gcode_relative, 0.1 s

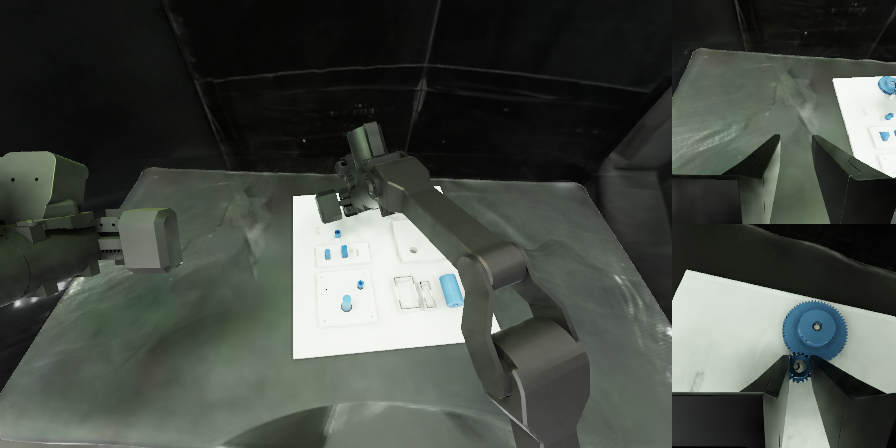R 573 -32 62, 53 20 -82, 35 -94 0, 12. L 352 253 267, 75 0 -66, 2 -100 2, 21. Camera 153 -3 551, 59 2 -81, 2 -100 -1

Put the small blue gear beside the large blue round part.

T1 G91 G1 X-0.2 Y-1.1 Z-0.7 A-0.2 B0.1 C-0.3 S9.0
T2 G91 G1 X0.0 Y0.0 Z0.0 A0.0 B0.0 C0.0 S21.4
